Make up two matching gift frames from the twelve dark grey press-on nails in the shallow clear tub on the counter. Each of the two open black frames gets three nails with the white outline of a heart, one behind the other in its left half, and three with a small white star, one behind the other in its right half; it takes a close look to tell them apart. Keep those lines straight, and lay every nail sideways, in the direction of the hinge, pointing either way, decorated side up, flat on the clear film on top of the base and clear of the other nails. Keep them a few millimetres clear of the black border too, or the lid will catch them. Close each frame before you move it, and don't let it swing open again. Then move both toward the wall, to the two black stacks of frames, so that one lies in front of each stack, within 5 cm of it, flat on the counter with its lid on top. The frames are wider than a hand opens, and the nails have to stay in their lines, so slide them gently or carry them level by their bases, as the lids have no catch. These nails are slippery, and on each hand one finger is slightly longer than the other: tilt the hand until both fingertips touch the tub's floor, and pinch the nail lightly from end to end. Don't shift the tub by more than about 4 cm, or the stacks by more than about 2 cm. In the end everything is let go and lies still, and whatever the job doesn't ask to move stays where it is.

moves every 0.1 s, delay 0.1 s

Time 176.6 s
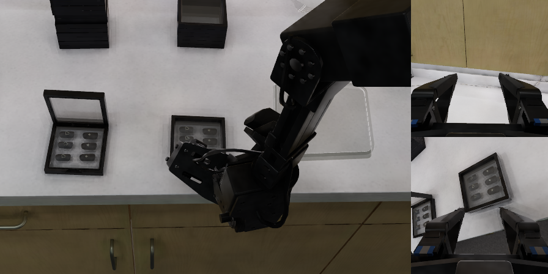C556 R511669349481569570590540485058 L407555306472490595596502528065

R500508492501492480500
R500509494499493480500
R502512495498494480500
R502510495498497487500
R503510495497497488500
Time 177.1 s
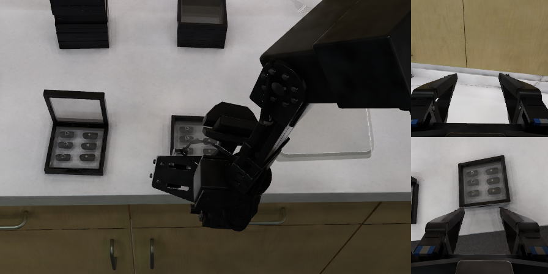C556 R511672349494572569599511497058 L407555306472490595596502528065

R502510497496496487500
R502512497496496486500
R501509496497498492500
R501506495498499497500
R501505494
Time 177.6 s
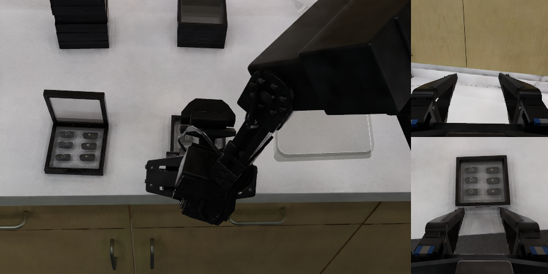C556 R511673349501575567600499500058 L407555306472490595596502528065

R501504494
R501504494
R501504494
R502503495
R501503496
R502502498
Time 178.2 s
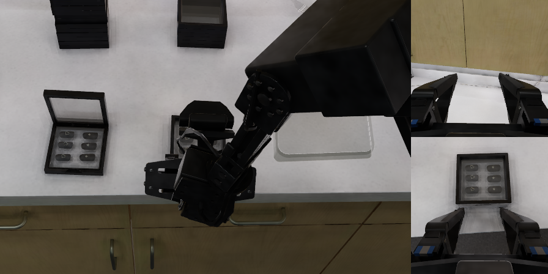C556 R511674348500575566600499501058 L407555306472490595596502528065

R502501498
R502501499
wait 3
R500499502500499500500
R501499504500498500500
R501498506
R501498508
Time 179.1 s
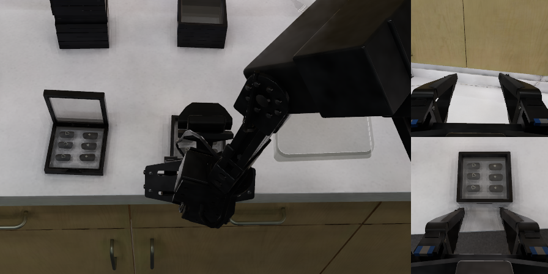C556 R511675348499575566600498504058 L407555306472490595596502528065

R502499510500502500500
R501499513500504500500
R498498517501505500500
R498499519501506501500
R498499522500506501500
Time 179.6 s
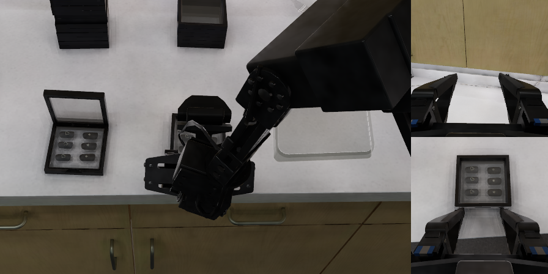C556 R511675353503575566600497499058 L407555306472490595596502528065

R499499524500507501500
R499498528500506501500
R500498530501506501500
R501499531501505501500
R501498531501503501500
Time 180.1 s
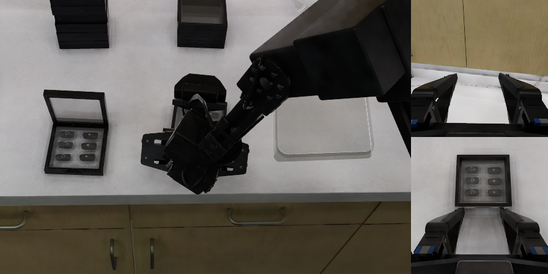C556 R510675362507575565600497492058 L407555306472490595596502528065

R502497532
R502497532
R502496532501499501500
R503496533501497501500
R503496532501496501500
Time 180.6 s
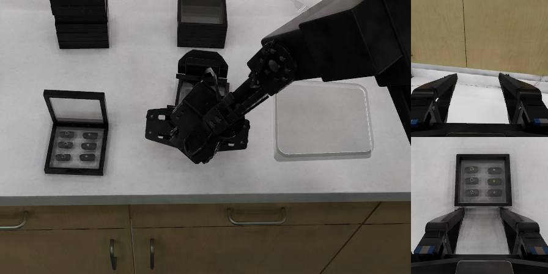C556 R512675372506576565600497494058 L407555306472490595596502528065

R503496530501495501500
R502496524501496501500
R501495521501496501500
R500495520501496501500
R500495518501496501500
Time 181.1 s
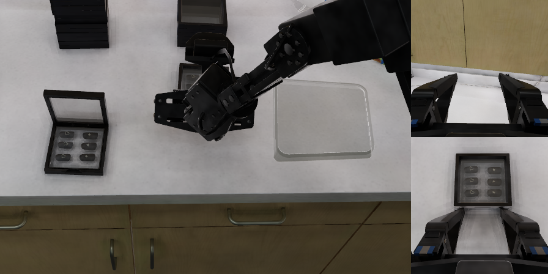C556 R513676380501576565600497501058 L407555306472490595596502528065

R500494517502497501500
R501495516502497501500
R501495517502497501500
R501494517501497501500
R501494515
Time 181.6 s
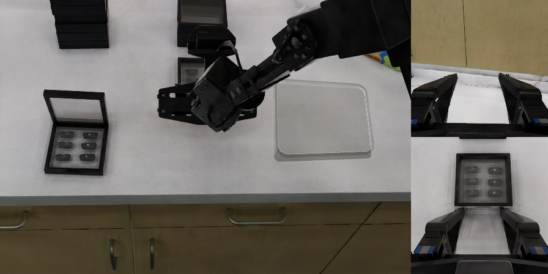C556 R513676383498576565600497506058 L407555306472490595596502528065

R500495512
R500494510
R499494509
R500495508
R500495508
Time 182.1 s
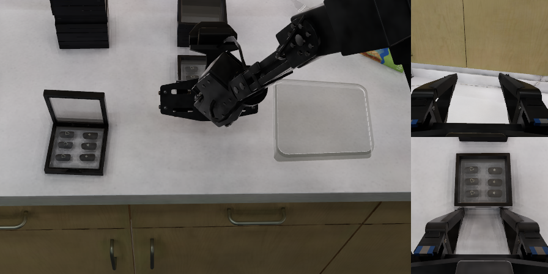C556 R513675385497576565600498507058 L407555306472490595596502528065

R501496507
R500496505
R499498502
R499498501
R499498501
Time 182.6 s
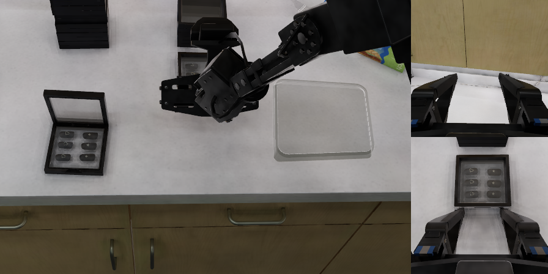C556 R513675386497576565600498506059 L407555306472490595596502528065

R499498501
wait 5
R500494492500500501508
R499490484500500502508
R491480480495502511505
R483472480491503519500
R477468482487505524500
R479468484484506524500
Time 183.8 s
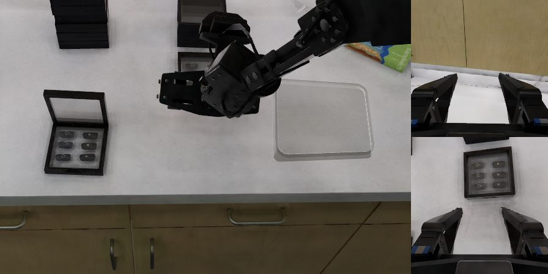C556 R508667379485579559598519501064 L407555306472490595596502528065

R480467485482507523500
R478465485480507522500
R473468483477508519500
R470468484475506514500
R464473486476505506500
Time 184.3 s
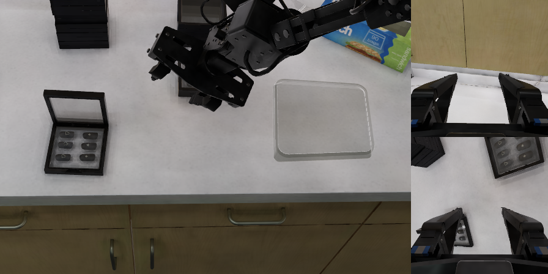C556 R497654373463586534585546474064 L407555306472490595596502528065

R461477488476505502500
R455485488479505496500
R450497485480505491500
R448504484483508486500
R448506485487510483500
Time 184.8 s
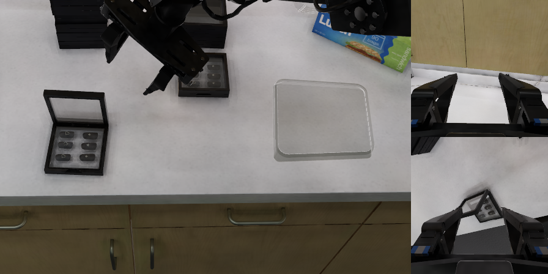C556 R477647369473596507580527446064 L407555306472490595596502528065

R455505488493511483500
R462506489497511484500
R474508494500507489500
R485510496501504493500
R494509498500502497500
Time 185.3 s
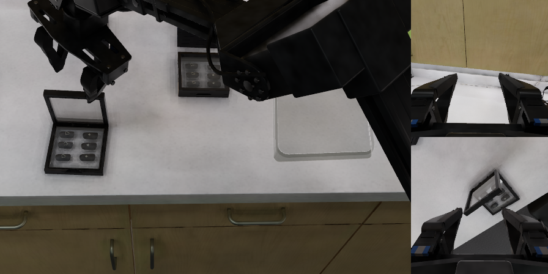C556 R464649365491599506575511435064 L407555306472490595596502528065

R497505499
R499503499
R499503499
R499503498
R498502498
R499502499
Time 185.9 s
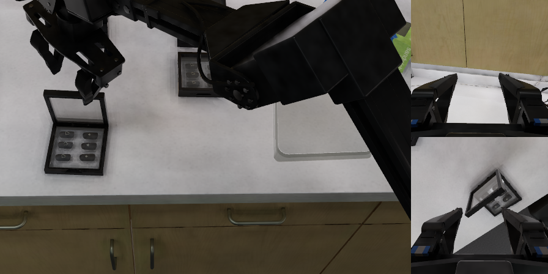C556 R463649366491599506575510434064 L407555306472490595596502528065

hold
hold
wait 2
R499510499
R499518499
R499523496501499500500
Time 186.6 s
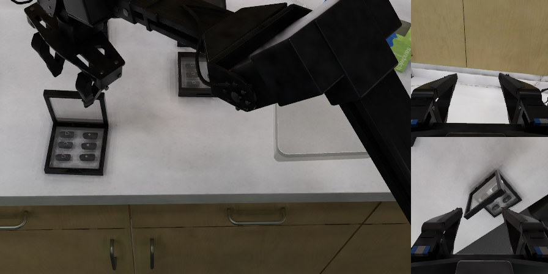C556 R463653366491599506575510434064 L407555306472490595596502528065

R499523493502499501500
R500519485504500504500
R501515479505500506500
R498502481510499512500
R496494485513499516500
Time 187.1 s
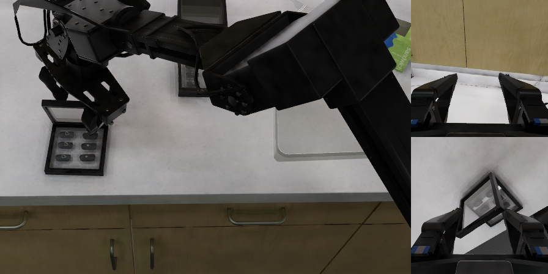C556 R464663360485598512574519435064 L407555306472490595596502528065

R497493488515500518500
R498494488515500518500
R499496488515500518500
R498496488516500518500
R499498488516500518500
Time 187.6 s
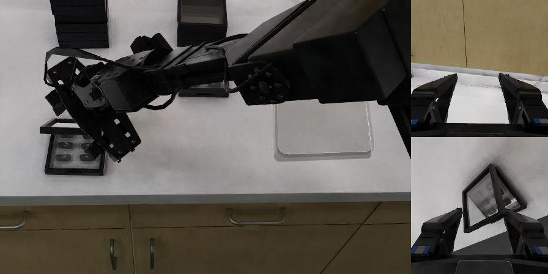C556 R463665356462586533564551442064 L407555306472490595596502528065

R499499489516499518500
R500500489516499517500
R501503489516500516500
R504509483511500510500
R506510478506500505500
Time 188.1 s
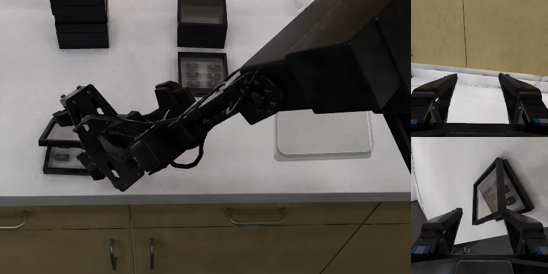C556 R462664352442563551547577457064 L407555306472490595596502528065

R506511476500496498500
R506511476496494494500
R507512480493490488492
R505508484492488486492
R502502490495487484495
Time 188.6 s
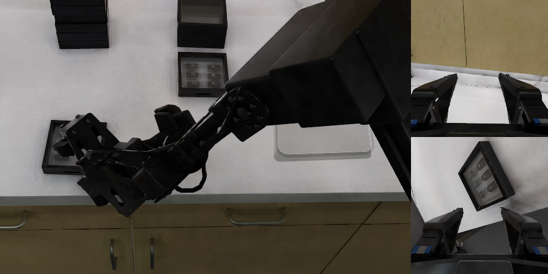C556 R463670342444572540558569457058 L407555306472490595596502528065

R501498496498487483500
R502497498501488482500
R501497498503488482500
R500497497505489482500
R498497495506489482500
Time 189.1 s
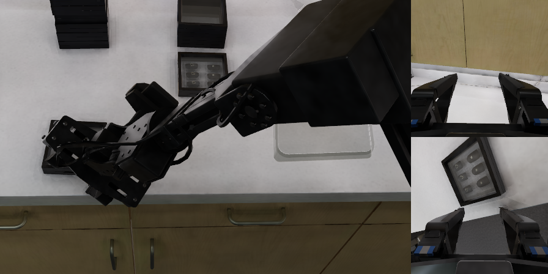C556 R464672340462587531583546469058 L407555306472490595596502528065

R498497497510489481500
R498498498511489482500
R500501499512490482500
R502505500512491482500
R503508501513493482500
